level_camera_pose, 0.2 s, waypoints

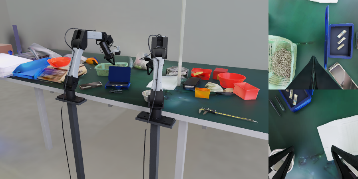R 131 417 1457, -29 94 18, 61 4 79, 97. L -175 398 1661, 41 91 9, -11 14 -98, 0. Camera 559, 0 36 93, 100 1 0
R533604614471594518561504579097 L456600665541591509489514402000

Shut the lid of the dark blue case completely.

R533599614470593521561502580098 L458600665541591509487515402000
